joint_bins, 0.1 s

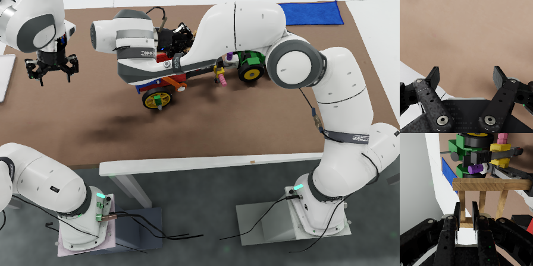R joints 30 49 53 -68 -78 53 -130, 460 -3 214, 38 -78 -49, -11 49 -87, 19. L joints -37 -35 20 -147 30 102 -48, 339 459 184, -9 33 -94, 39 -86 -34, 78. Camera -235 17 914, 44 -3 -90, -6 -100 0

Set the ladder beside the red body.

131 129 128 133 126 126 125 57 128 128 128 128 128 128 128 227
